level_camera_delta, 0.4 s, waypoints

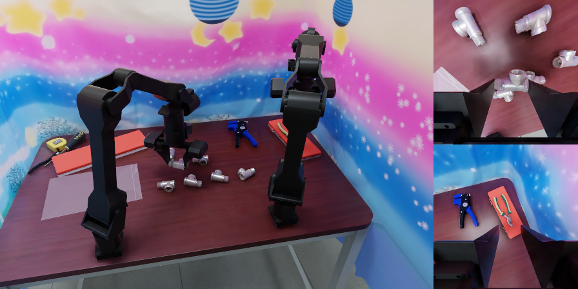R 265 474 907, 13 88 46, 99 -7 -14, 37. L -123 618 771, -1 100 -2, 94 0 -34, 50. Camera 676, 0 58 82, 100 0 0

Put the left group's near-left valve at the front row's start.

R500500500500500500501 L496511379500496500458
